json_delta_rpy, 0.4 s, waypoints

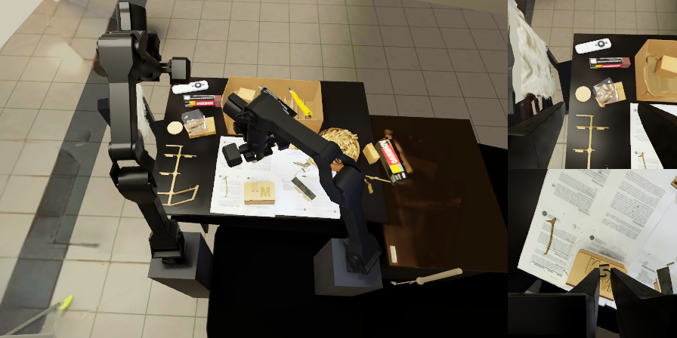R 262 44 139, 1 5 -100, 43 -90 -4, 8. L 392 303 334, 55 2 -84, 3 -100 0, 67. Camera -180 35 934, 46 1 -89, 4 -100 1

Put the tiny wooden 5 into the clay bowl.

{"right": {"position": {"x": 74.4, "y": -98.5, "z": -28.1}, "rotation": {"roll": -1.9, "pitch": 1.0, "yaw": -11.6}, "grip": 0.05}, "left": {"position": {"x": -0.1, "y": 0.0, "z": 0.0}, "rotation": {"roll": 0.0, "pitch": 0.0, "yaw": -0.1}, "grip": 0.77}}
